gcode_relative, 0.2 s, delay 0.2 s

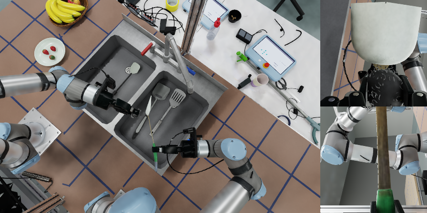R 430 -249 293, -63 77 12, -9 8 -99, 22. L 495 -89 308, 30 -93 -21, 19 -15 97, 40. Camera 492 -229 976, 13 12 -98, 64 -77 -1

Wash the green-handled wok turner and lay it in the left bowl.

T1 G91 G1 X0.2 Y-0.2 Z0.5 A0.6 B0.7 C-0.1 S0.0
T2 G91 G1 X1.3 Y-1.1 Z-0.7 A-0.5 B-0.8 C-0.1 S0.0
